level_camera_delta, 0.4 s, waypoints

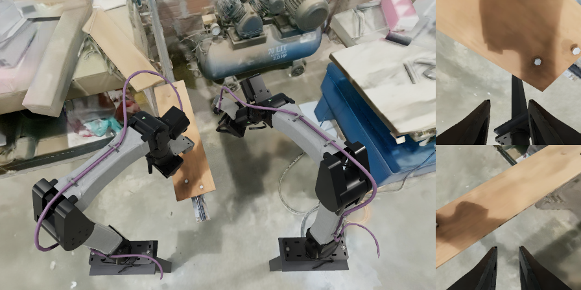R -4 715 455, -70 70 14, 29 9 95, 21. L -168 732 314, -2 100 3, 74 4 -67, 38. Camera 1625, -2 88 47, 100 2 0

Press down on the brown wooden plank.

R429516501509455514481 L531526491485523510491
